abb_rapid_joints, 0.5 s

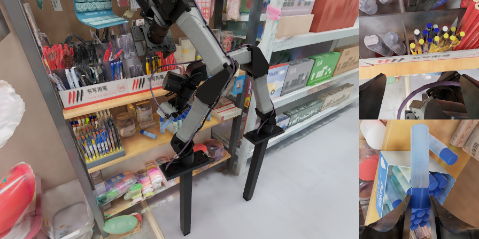R joints 75 114 99 -51 18 -48, 189 185 150, 40 30 -87, 77 41 49, 21. L joints 33 65 114 -89 28 20, 190 270 423, 82 -3 -57, -2 -100 1, 87. Camera -519 521 604, 76 -39 -53, -46 -89 -1
T_ROB_R: MoveAbsJ [75.0,113.7,98.7,-50.8,17.7,-48.1], vmax, fine, tool0;
T_ROB_R: g_MoveTo 20.5;
T_ROB_L: MoveAbsJ [32.7,65.5,114.3,-88.8,28.1,20.4], vmax, fine, tool0;
T_ROB_L: g_MoveTo 87.0;

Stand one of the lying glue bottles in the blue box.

T_ROB_R: MoveAbsJ [77.6,110.2,96.4,-71.1,31.1,-95.8], vmax, fine, tool0;
T_ROB_R: g_MoveTo 10.0;
